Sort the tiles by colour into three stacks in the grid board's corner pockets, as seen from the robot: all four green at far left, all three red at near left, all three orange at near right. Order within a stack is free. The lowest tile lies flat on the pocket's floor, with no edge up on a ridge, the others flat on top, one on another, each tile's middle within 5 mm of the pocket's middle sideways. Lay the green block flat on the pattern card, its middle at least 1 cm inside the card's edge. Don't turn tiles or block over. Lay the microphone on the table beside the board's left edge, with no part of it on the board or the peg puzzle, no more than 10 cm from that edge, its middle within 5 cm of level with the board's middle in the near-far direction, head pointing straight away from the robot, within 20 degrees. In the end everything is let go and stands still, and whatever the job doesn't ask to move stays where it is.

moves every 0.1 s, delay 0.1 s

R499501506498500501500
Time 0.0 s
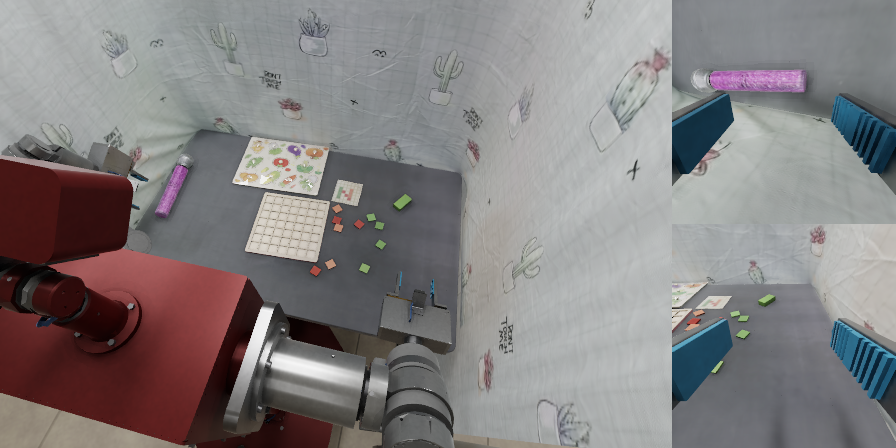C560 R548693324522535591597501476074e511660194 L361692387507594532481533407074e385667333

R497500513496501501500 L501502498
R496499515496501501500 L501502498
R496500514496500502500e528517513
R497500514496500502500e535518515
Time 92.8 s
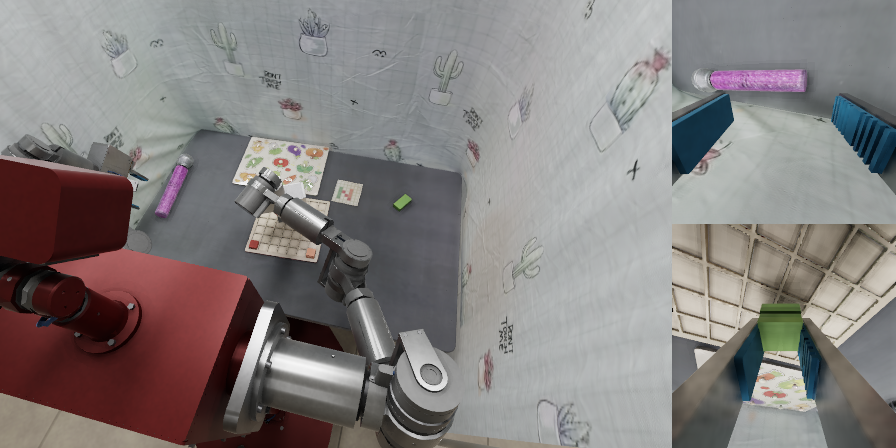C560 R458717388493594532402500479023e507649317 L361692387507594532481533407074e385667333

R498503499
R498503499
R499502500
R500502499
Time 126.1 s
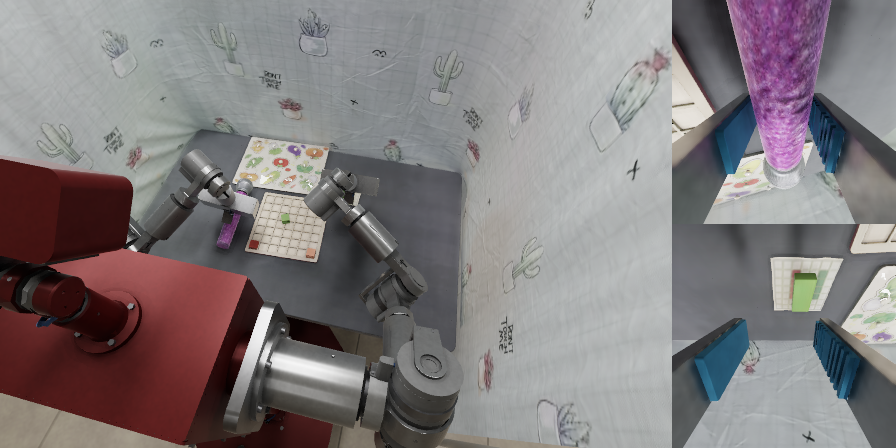C560 R513700400513582556403500523049e536663309 L421718390483591538405474518037e382671334

L500502500
L500502500
L500502500e495499507
L500502500e494498508
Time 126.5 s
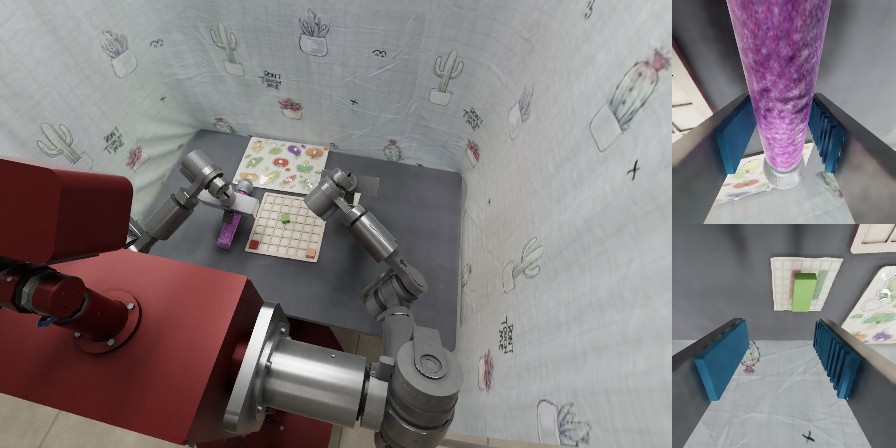C560 R513700400513582556403500523049e536663309 L421719390483591538405474518037e381671334

L499502501
L499502501
L500502500
hold
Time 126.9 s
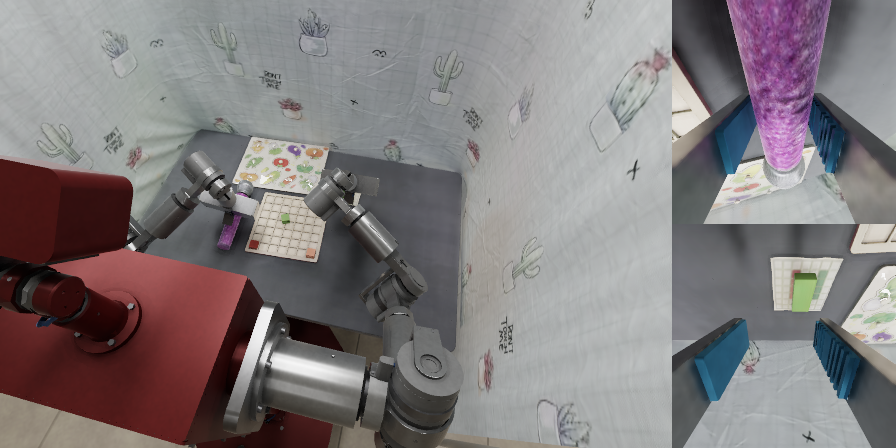C560 R513700400513582556403500523049e536663309 L421720390482591538405474518037e380671336

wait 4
L500501500
L500502500
L500502500
hold
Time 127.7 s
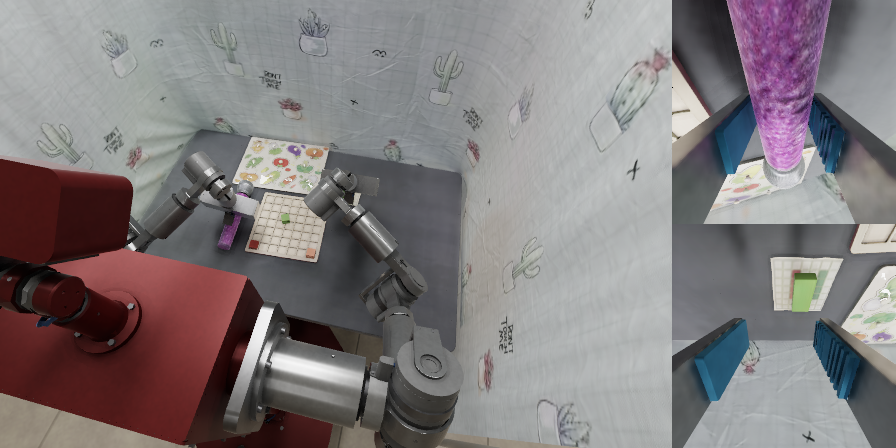C560 R513700400513582556403500523049e536663309 L421720390482591538405474517037e380671336

L500502500
L500502500
L499502500e495499506
Le494498507
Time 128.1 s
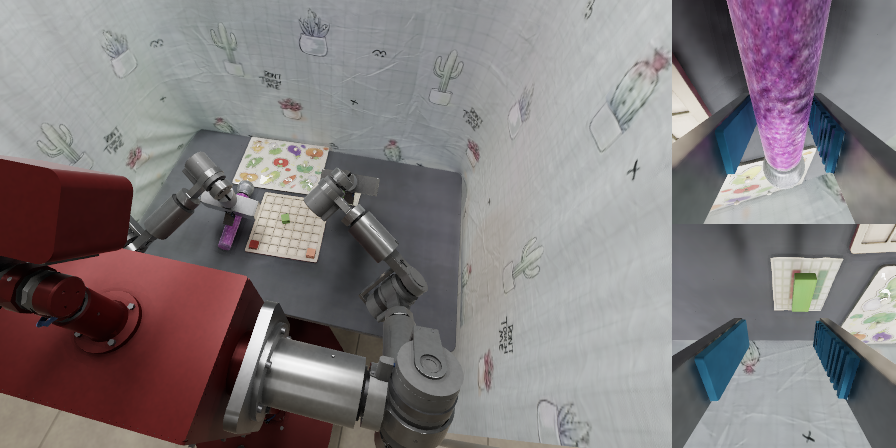C560 R513700400513582556403500523049e536663309 L421721390482591538405474517037e380671336

L500501501
L500502500
L500503500
L500503500
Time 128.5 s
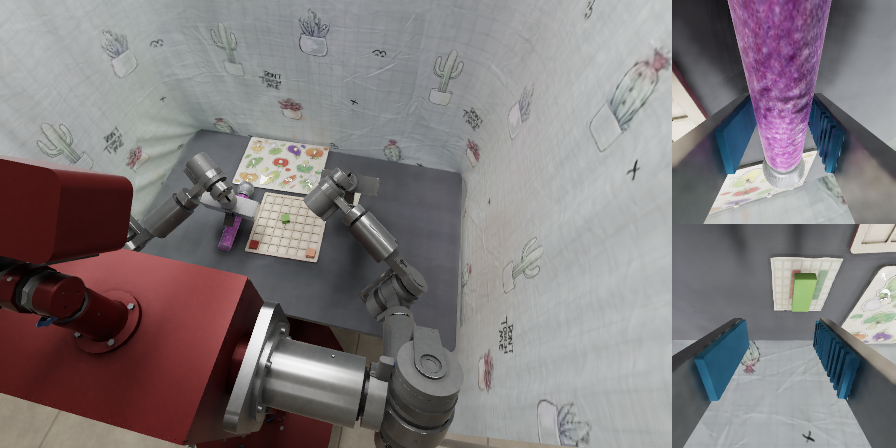C560 R513700400513582556403500523049e536663309 L421722390482591538405474517037e379671337

L500502500
L500500500
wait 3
L500500500500500500522
L500500500500500500522
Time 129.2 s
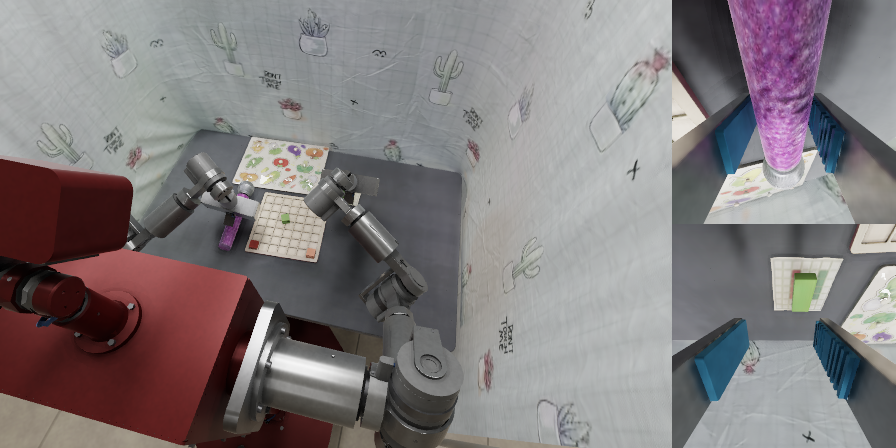C560 R513700400513582556403500523049e536663309 L421722390482591538405474517044e379670337

L500500500500500500507
hold
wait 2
L502493500
L504486500
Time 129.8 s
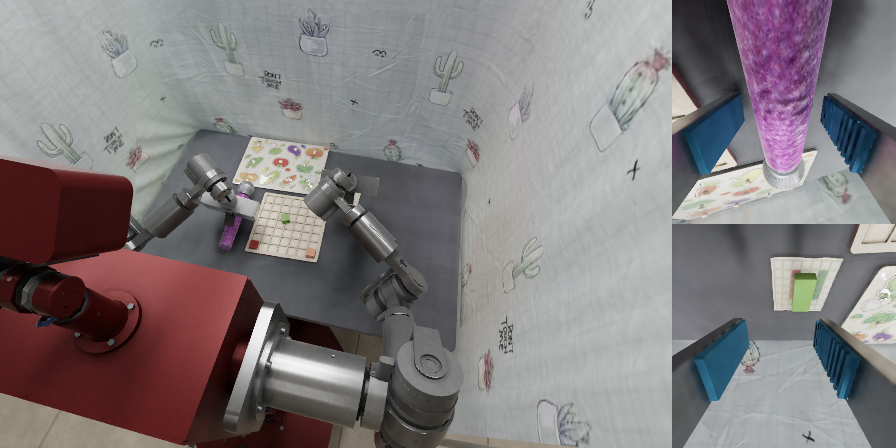C560 R513700400513582556403500523049e536663309 L421722390482591538405474517058e379670337

L505479499
L507474499
L507473499
L507474499
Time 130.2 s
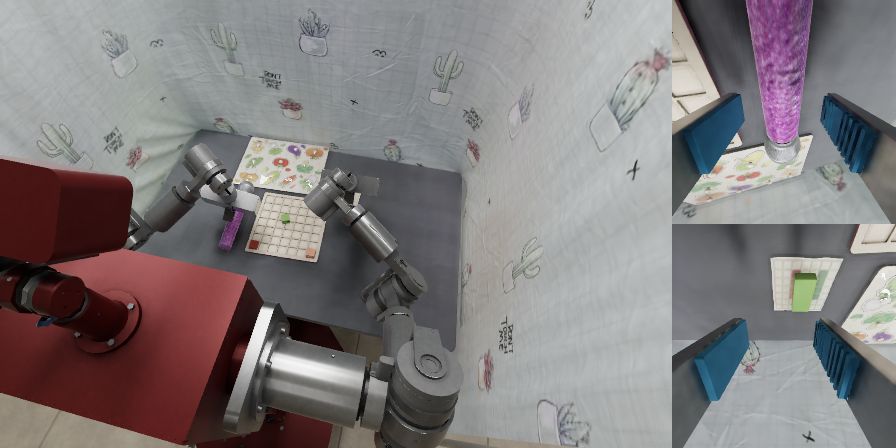C560 R513700400513582556403500523049e536663309 L423713390482591538405474517058e382667339

L504486499
L501497500
Le498497504
Le498497504
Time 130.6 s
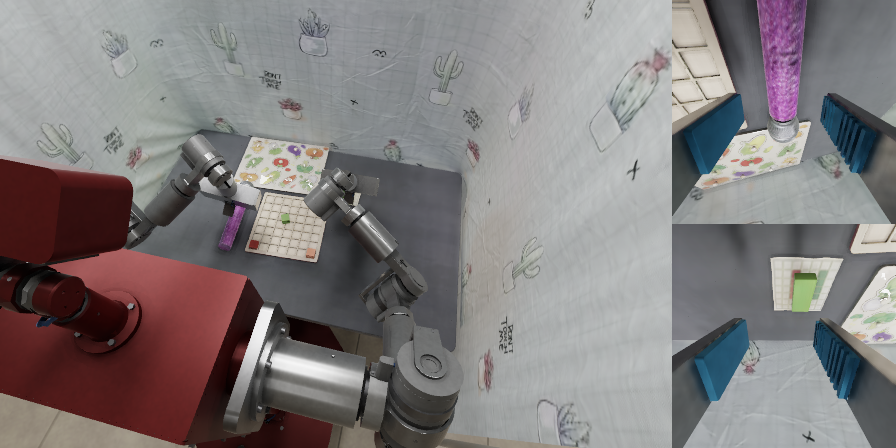C560 R513700400513582556403500523049e536663309 L425708389483591538405474517058e384664341

hold
hold
hold
hold
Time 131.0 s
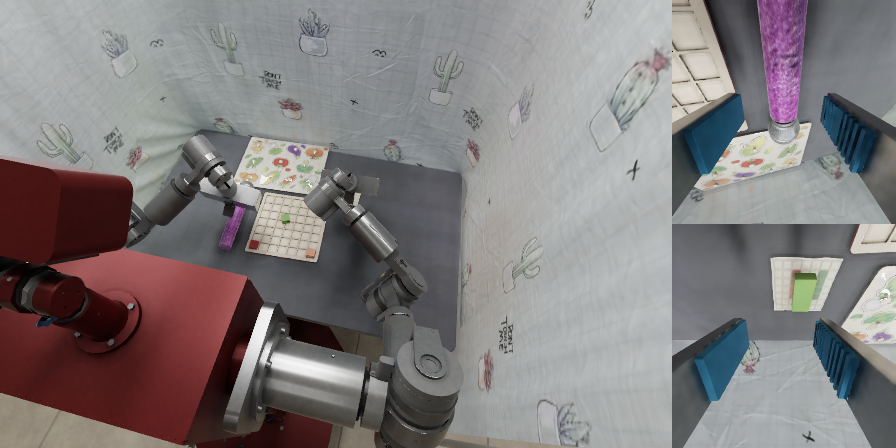C560 R513700400513582556403500523049e536663309 L425708389483591538405474517058e383663342

L504498499500504499490
L509497498500507499490
L512499498499508498500
L513501499499508498500
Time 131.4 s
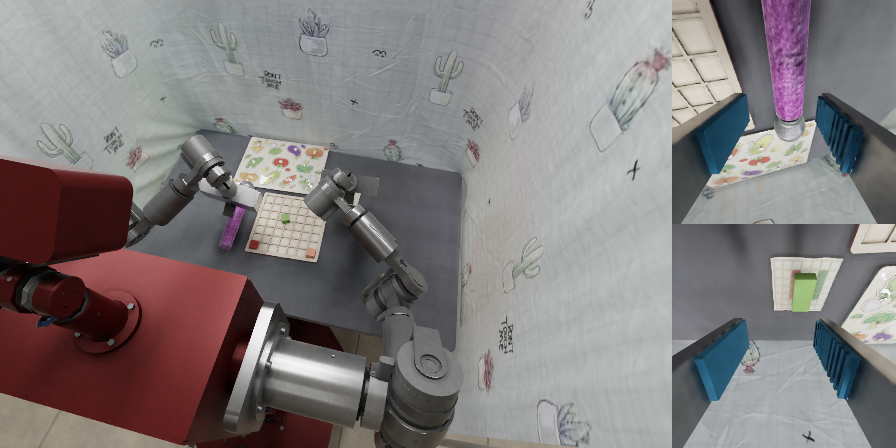C560 R513700400513582556403500523049e536663309 L427707389486591539406475524050e383664342

L513503500500508498500
L513503500500508498500
L513502499499508499500e497497506
L513502499499508499500e497495507
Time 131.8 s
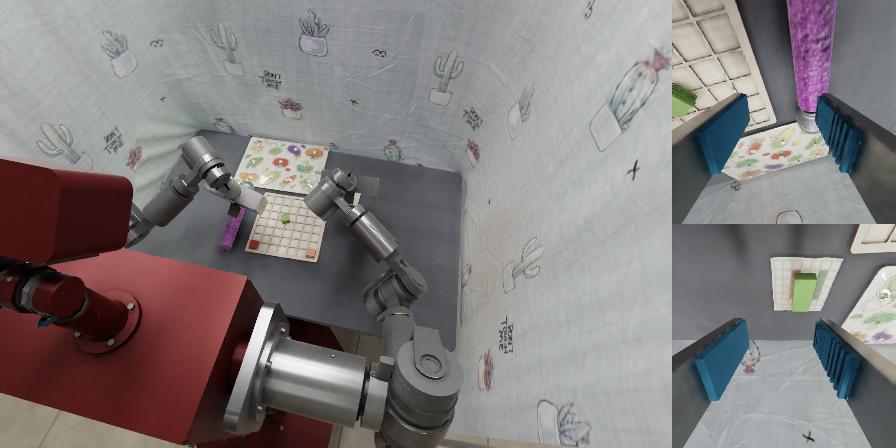C560 R513700400513582556403500523049e536663309 L433708388494592539409478536049e383664342

L514502500499508498500
L513502500499508498500
L513502500500508498500
L513503500499508498500
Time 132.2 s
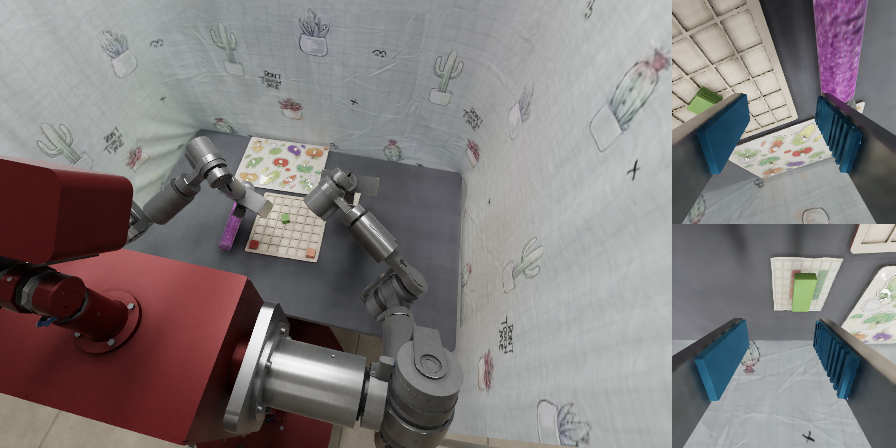C560 R513700400513582556403500523049e536663309 L439709388501592539414481547049e382663343

L513503500499508499500
L513502499499508499500
L513502499499508498500
L514502500499508498500
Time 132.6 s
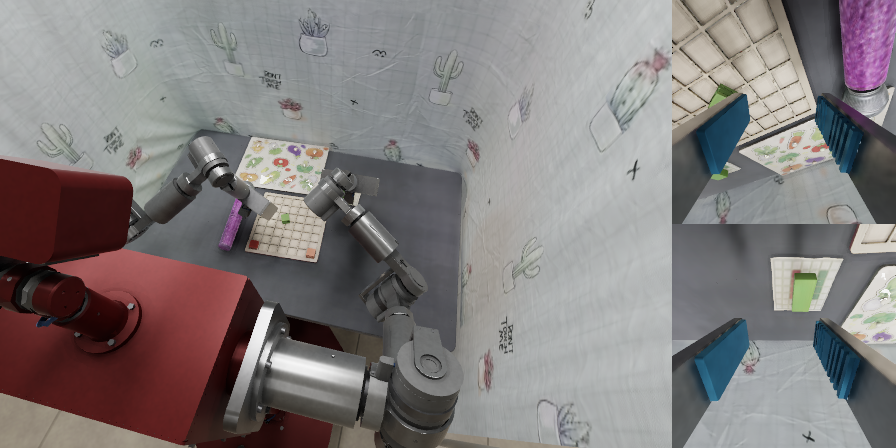C560 R513700400513582556403500523049e536663309 L445710388507593537420483558049e382662343

L514502500499508499500e499494507
L513502500499507499500e498494507
L513502499499508498500
L513502500499508498500
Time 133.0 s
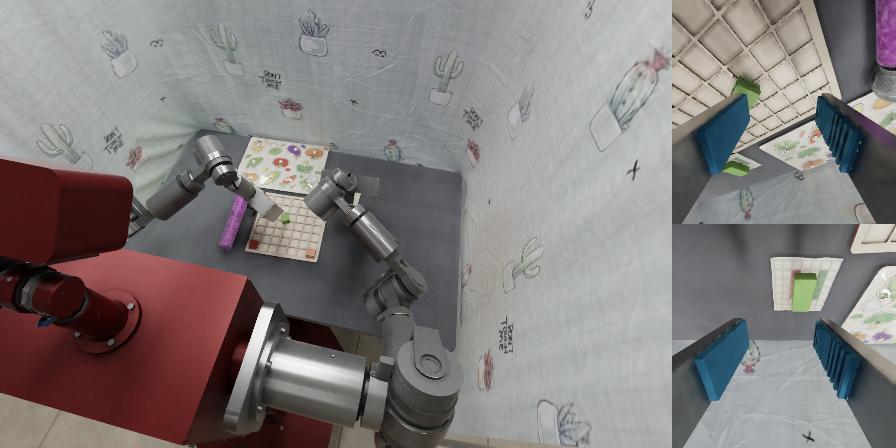C560 R513700400513582556403500523049e536663309 L451711388514593534428486568049e383661345

L513502500498508499500
L512502500499507499500
L507502500500504499500
L506501499499505499500
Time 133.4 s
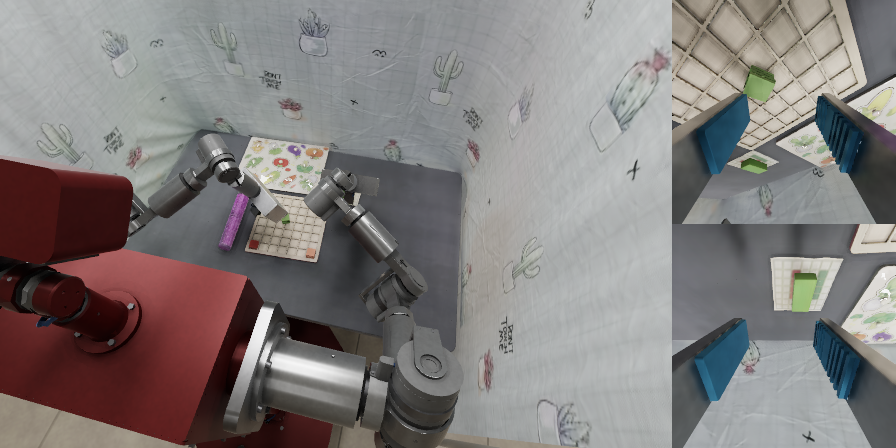C560 R513700400513582556403500523049e536663309 L456712388519593531435488575049e383660345

L508501499498507499500
L509501500498507499500
L508501500499506499500e499494506
L506501500499505499500e498494506
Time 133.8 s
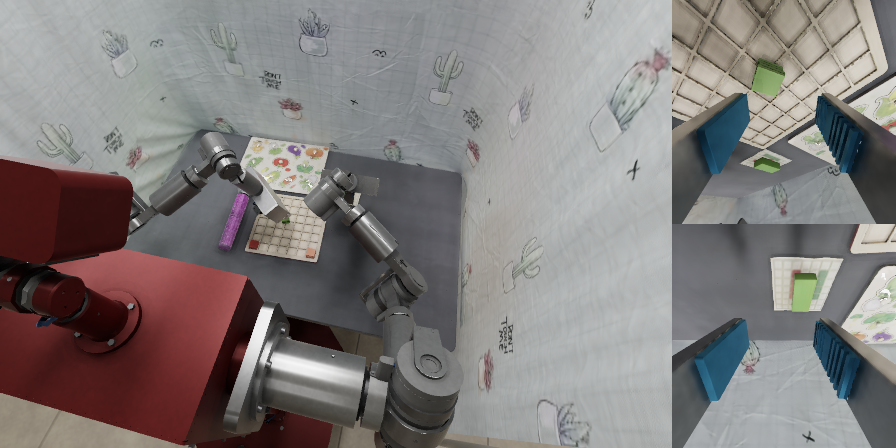C560 R513700400513582556403500523049e536663309 L459713387523594526443491582049e384658346

L506501499498509499500
L505502499498512499500
L504501500498509499500
L503501500498508499500
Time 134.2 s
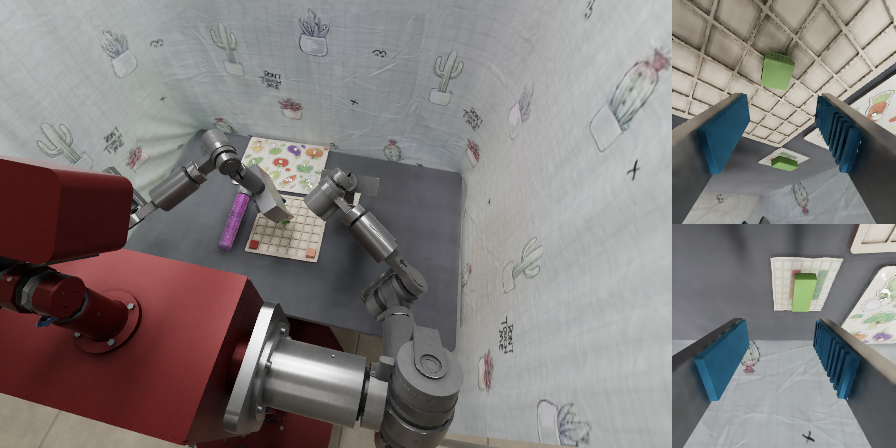C560 R513700400513582556403500523049e536663309 L462713387528594521455494589049e383657348

L504501500498509499500
L504502500498509499500
L503501500499506499500
L501501499499505499500
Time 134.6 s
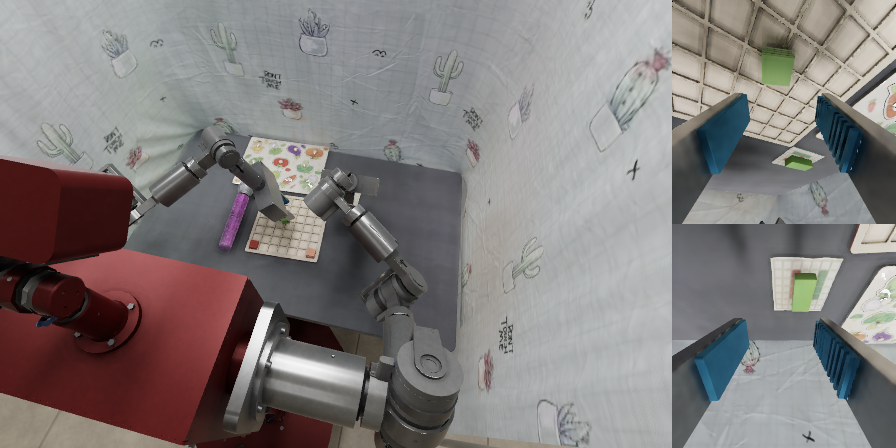C560 R513700400513582556403500523049e536663309 L463714387531594514467496594049e383655349

L501502499498507500500
L501503500498507500500
L501502500499506499500
L501501499499504499500
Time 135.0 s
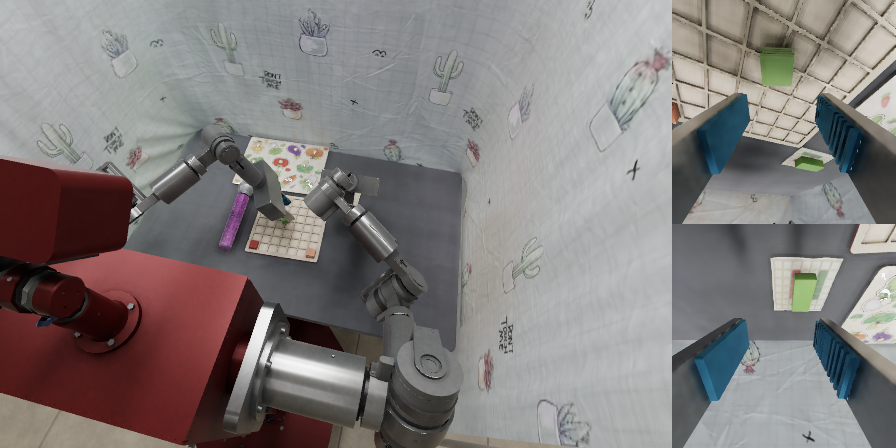C560 R513700400513582556403500523049e536663309 L464715387533594509477499597049e383654349

L501501499
L500502500
L499502500e497497504
L499502500e497497504
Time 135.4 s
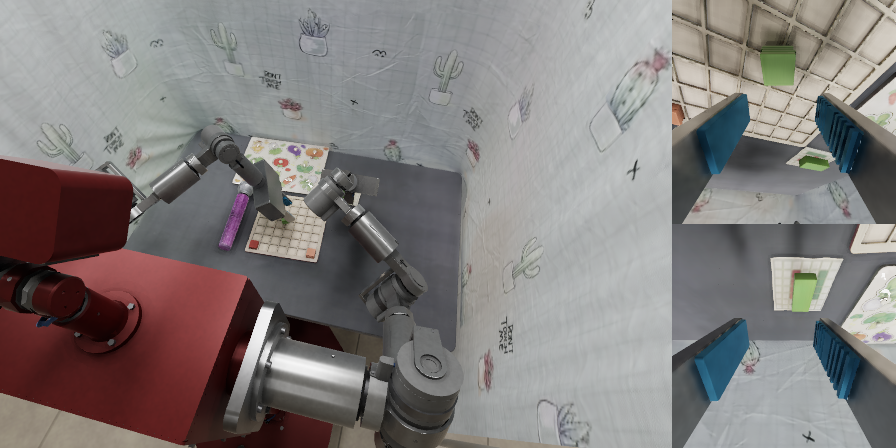C560 R513700400513582556403500523049e536663309 L464716386534594507479500598049e383654350

L499502501
L499502500
hold
L499502500
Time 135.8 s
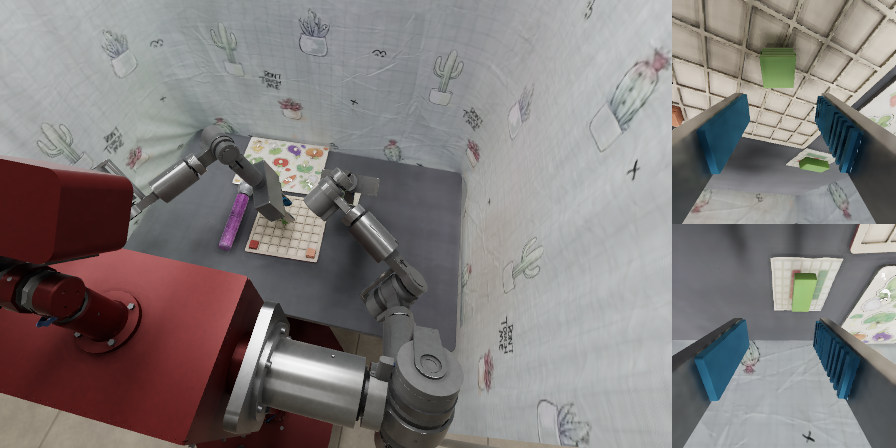C560 R513700400513582556403500523049e536663309 L464716387534594508479499598049e382654350

L499502500
L499502499
hold
hold
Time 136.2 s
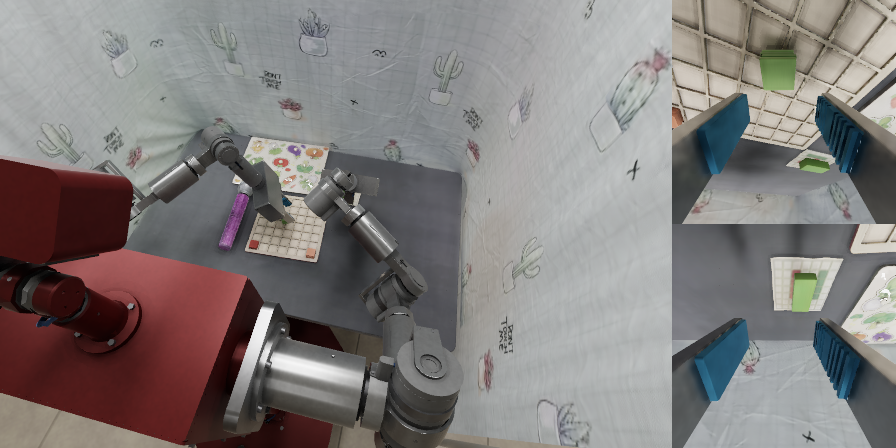C560 R513700400513582556403500523049e536663309 L463717386534594508480499598049e382654350

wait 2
L499506499
L499512499
L499509499
L497509498
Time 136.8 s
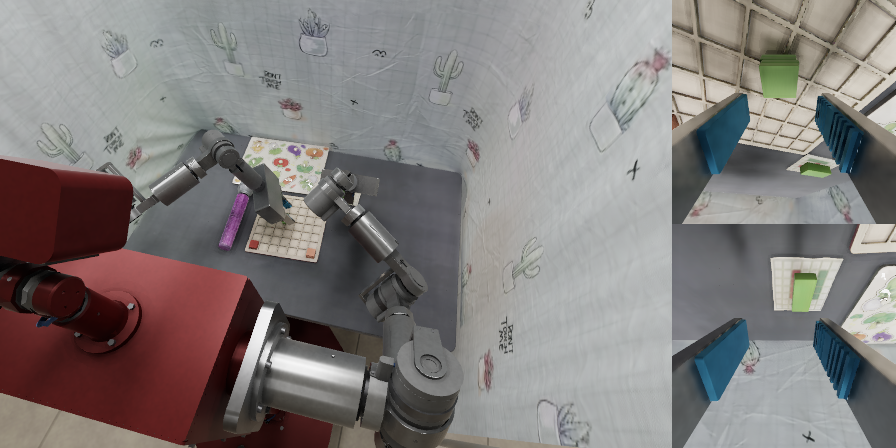C560 R513700400513582556403500523049e536663309 L463719386534594508479500598049e381656350

L496512498
L497509498
L499504499
L499503500
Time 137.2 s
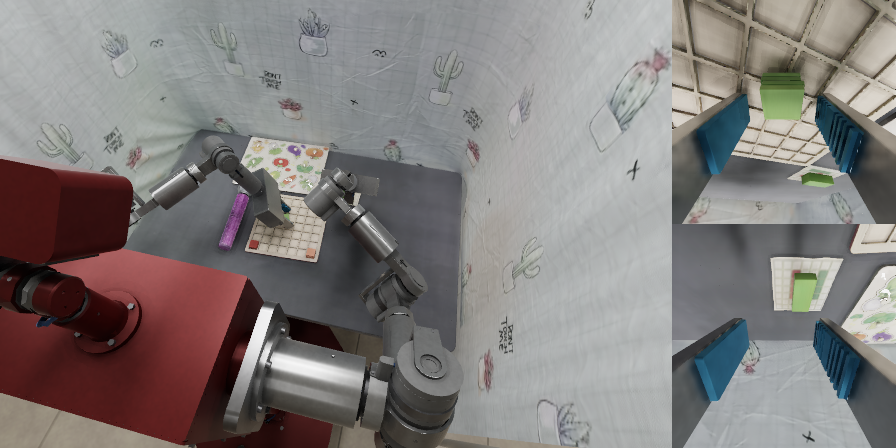C560 R513700400513582556403500523049e536663309 L462723385534594508479500598049e380658349

L499502500500501500465
L500501500500501500465
L500500500500500500488
L500500500500500500492
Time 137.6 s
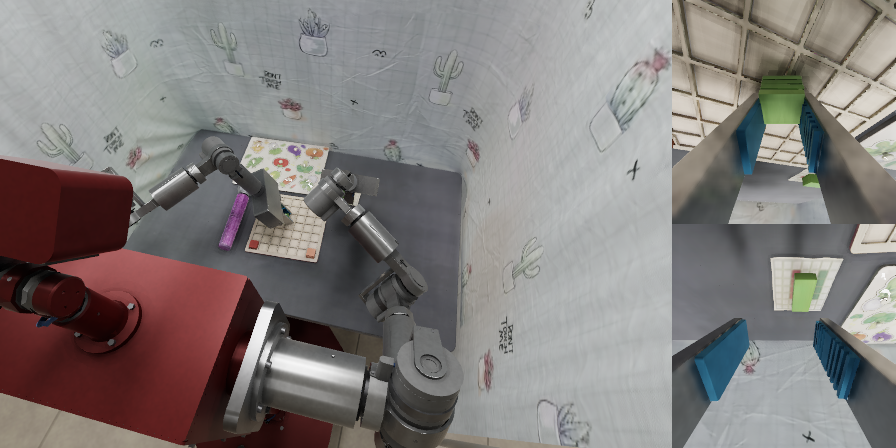C560 R513700400513582556403500523049e536663309 L462724386534594507480499598023e380658349

L500500500500500500492
L500500500500500500492
L500495499
L500490500
L494485510500495500490
L487481519500489499490
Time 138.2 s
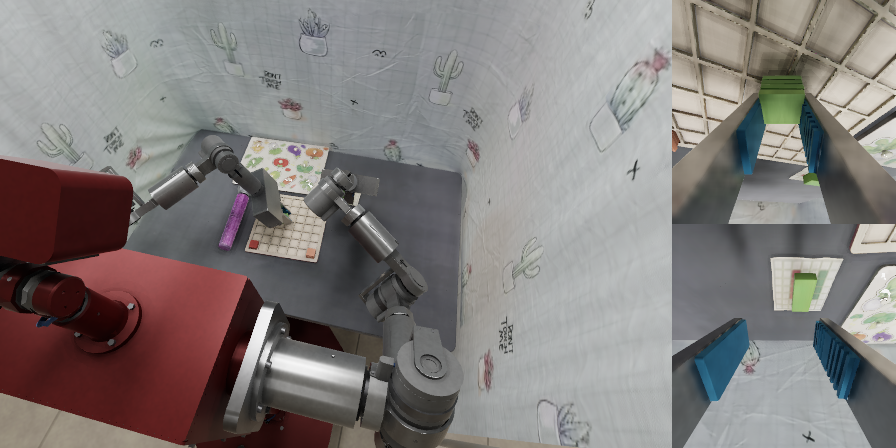C560 R513700400513582556403500523049e536663309 L461722386534594508479500598023e379658349

L482479525501488499490
L480479528501488499490
L486485521500489499490
L492492513500491499490
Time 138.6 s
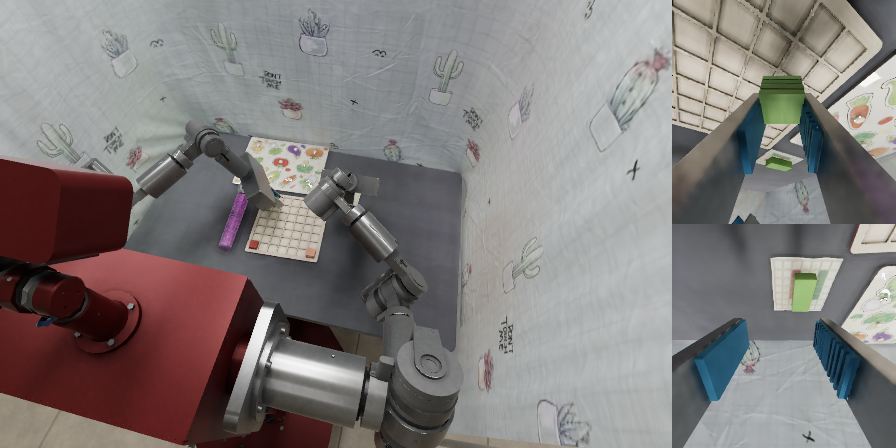C560 R513700400513582556403500523049e536663309 L454713396533593514462500592023e375655353

L495495508501493499490
L494496508501492499490
L493497510500489499490
L492500510500488499490
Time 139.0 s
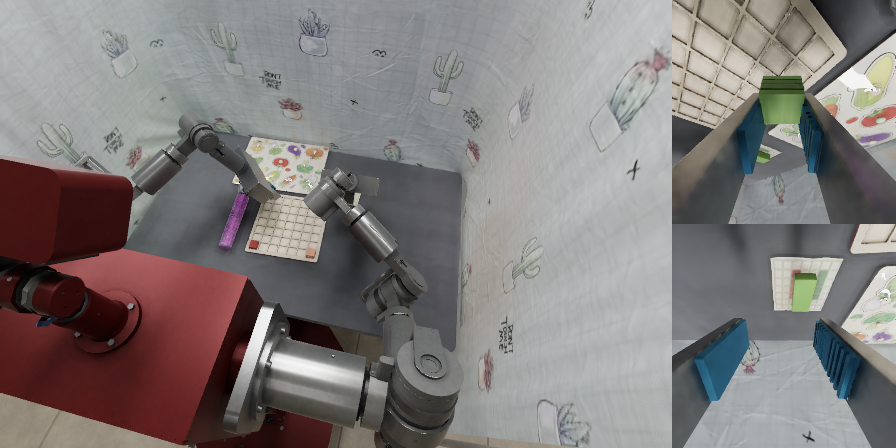C560 R513700400513582556403500523049e536663309 L452710401533592520449500586023e373655354

L492502510501489499490
L492504510501489499490
L493505509501489499490
L496504505501494500490
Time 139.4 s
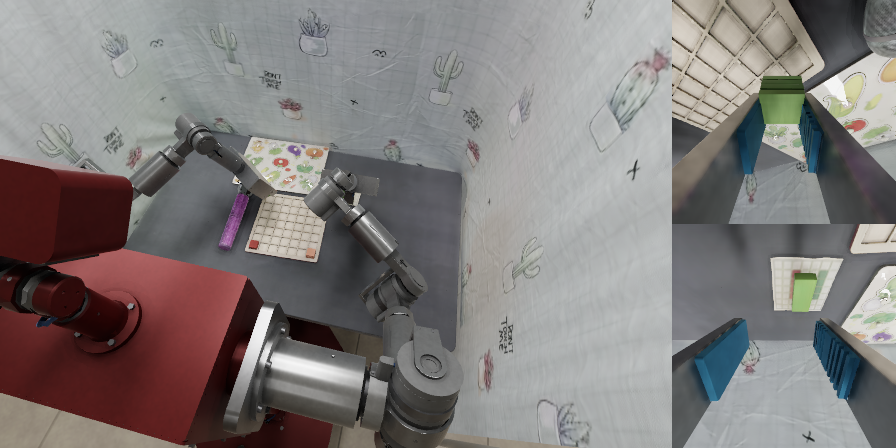C560 R513700400513582556403500523049e536663309 L448711405530592526435500576023e372656354

L496504505500495500490
L495504507500492499490
L495504506501492500490
L496503504501491500490
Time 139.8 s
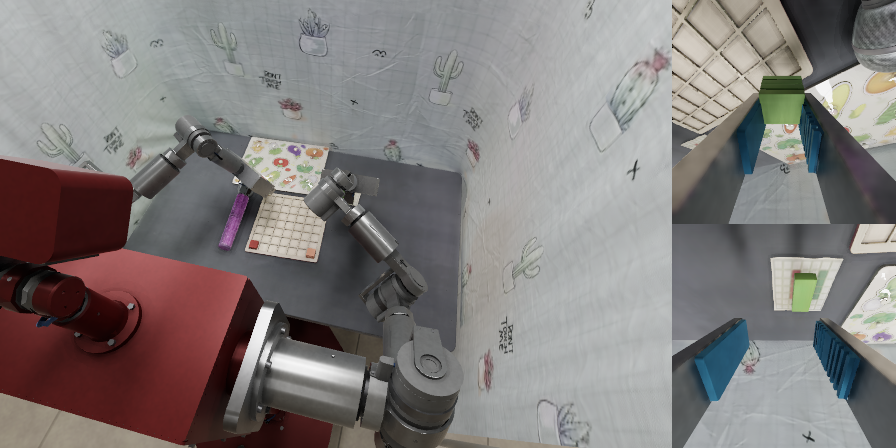C560 R513700400513582556403500523049e536663309 L446713407527591530427500568023e371658353

L498502504501489499490
L498503503501489499490
L498502502501489499490
L498502502501488500490
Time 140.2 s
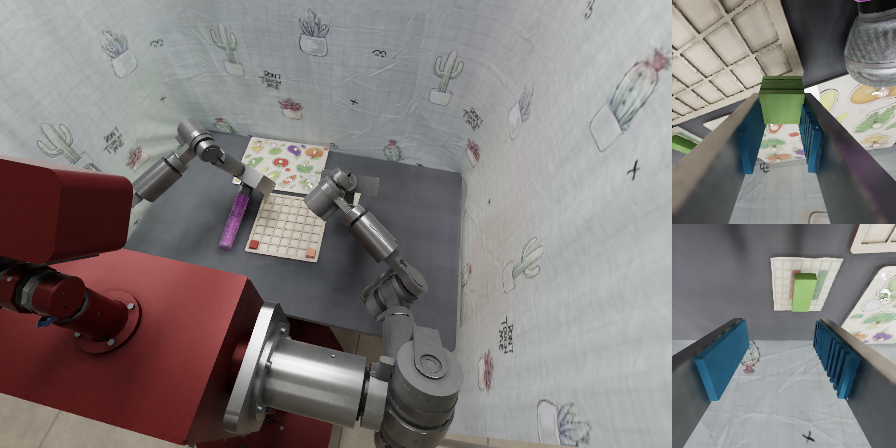C560 R513700400513582556403500523049e536663309 L445714409523591535416500555023e372659352

L498502502501488500490
L498503502501489500490
L499503502501489500490
L499503502502489499490
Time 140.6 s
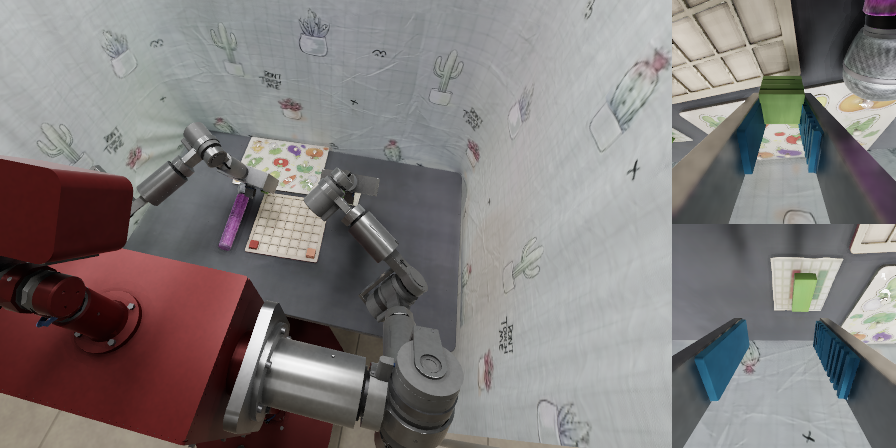C560 R513700400513582556403500523049e536663309 L444715410517590540408500539023e375659351

L499503501502489499490
L499504500501489500490
L501503499501489500490
L501501500501494500490
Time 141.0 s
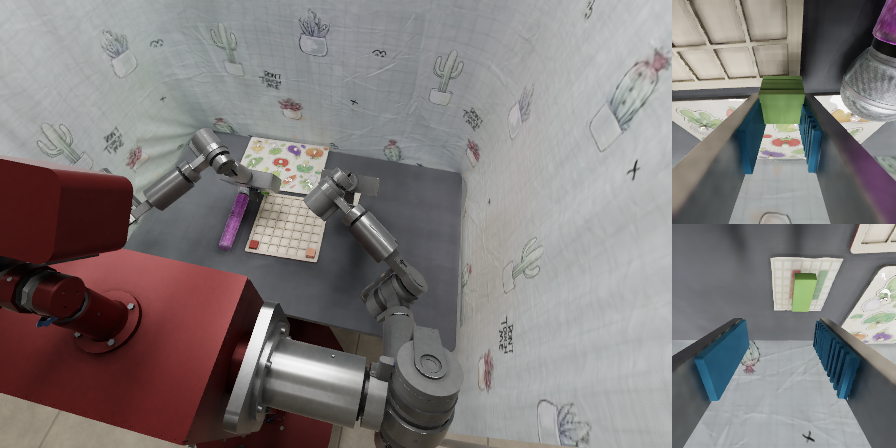C560 R513700400513582556403500523049e536663309 L443717410511589544402501522023e378659349

L501501499
L500502499
L500502499
L501502500
L501502500
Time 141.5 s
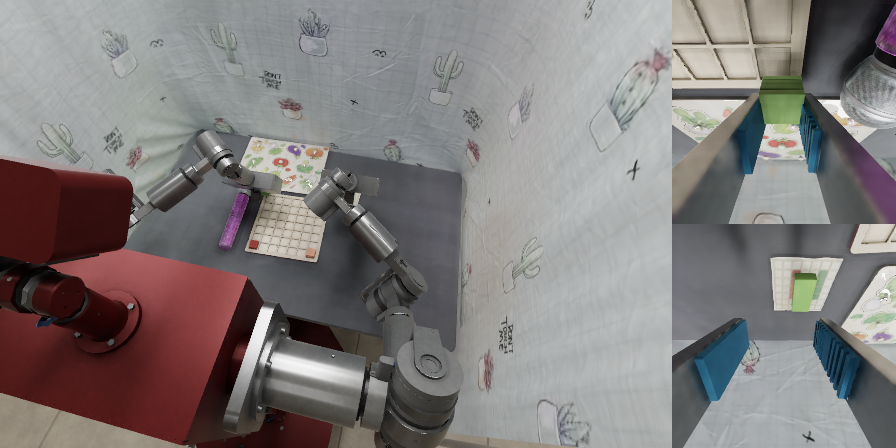C560 R513700400513582556403500523049e536663309 L444718410509589545402500519023e380659348

L501502499
L501502499
L500502499
L500502499
